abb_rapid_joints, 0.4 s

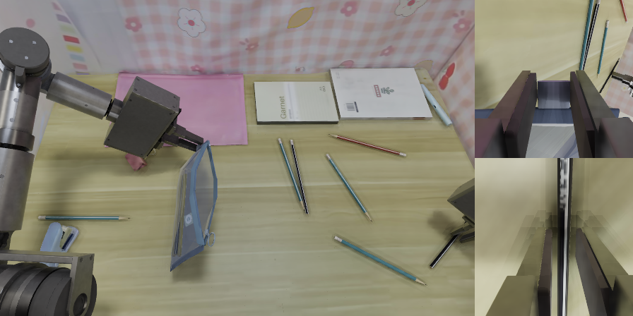R joints 14 97 76 112 116 17 -61, 341 -389 22, 0 0 -100, -79 -61 0, 12. L joints -121 -99 91 -77 -48 102 -25, 533 148 85, -7 -81 -58, 15 -58 80, 17. Camera 212 81 586, 49 -4 -87, -4 -100 2
T_ROB_R: MoveAbsJ [13.9,97.4,76.2,111.8,116.1,17.0,-61.2], vmax, fine, tool0;
T_ROB_R: g_MoveTo 11.7;
T_ROB_L: MoveAbsJ [-120.6,-99.3,91.2,-76.6,-48.4,101.6,-25.4], vmax, fine, tool0;
T_ROB_L: g_MoveTo 16.5;

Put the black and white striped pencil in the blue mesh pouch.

T_ROB_R: MoveAbsJ [13.4,97.5,76.3,111.4,116.3,16.8,-61.2], vmax, fine, tool0;
T_ROB_R: g_MoveTo 11.1;
T_ROB_L: g_MoveTo 0.0;
